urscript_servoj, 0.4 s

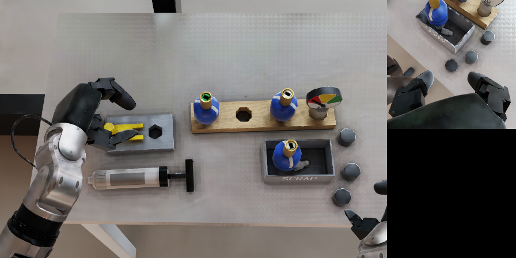R joints 17 -31 -1 -34 0 68 -22, 213 -258 75, 45 40 -80, 66 -75 -1, 54, tips -14 50 130, -16 115 128, -47 42 59. L joints -21 39 -16 -19 2 52 -9, 326 127 153, 10 -74 -67, 99 12 1, 36, tips 8 61 125, 9 106 132, 45 42 56. Camera 8 -4 865, 39 4 -92, 2 -100 -3
servoj([0.3017, -0.5493, -0.0227, -0.6008, 0.0004, 1.1927, -0.3779]) # right
rq_move(110) # right
set_thumb([-0.014, 0.050, 0.130]) # right
set_index([-0.016, 0.115, 0.128]) # right
set_middle([-0.047, 0.042, 0.059]) # right
servoj([-0.3604, 0.6842, -0.2767, -0.3391, 0.0338, 0.9071, -0.1529]) # left
rq_move(159) # left
set_thumb([0.008, 0.061, 0.125]) # left
set_index([0.009, 0.106, 0.132]) # left
set_middle([0.045, 0.042, 0.056]) # left

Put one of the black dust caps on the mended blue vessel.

servoj([0.3059, -0.5092, 0.0314, -0.4935, -0.0400, 1.1243, -0.4443]) # right
rq_move(120) # right
servoj([-0.1021, 0.7251, 0.0688, -0.4801, -0.0813, 0.9003, -0.1717]) # left
rq_move(143) # left
set_thumb([0.008, 0.062, 0.125]) # left
set_index([0.009, 0.105, 0.132]) # left
